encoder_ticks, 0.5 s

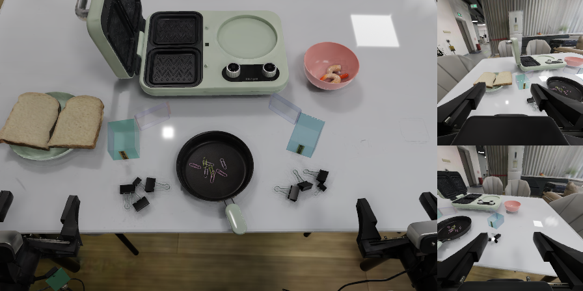R joints 4 8 0 -5 11 2, 188 -275 152, 95 7 -29, 9 -99 5, 84. L joints -5 6 1 4 8 0, 188 289 170, 98 -2 -19, -4 -99 -10, 84. Camera 17 10 680, 47 0 -88, -1 -100 0
2097,2142,2053,1995,2174,2074,84,1993,2114,2061,2099,2139,2050,84

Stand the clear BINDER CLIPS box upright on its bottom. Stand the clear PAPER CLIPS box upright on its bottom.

2143,2437,1858,1974,2275,2002,84,1944,2395,1888,2136,2236,2133,84
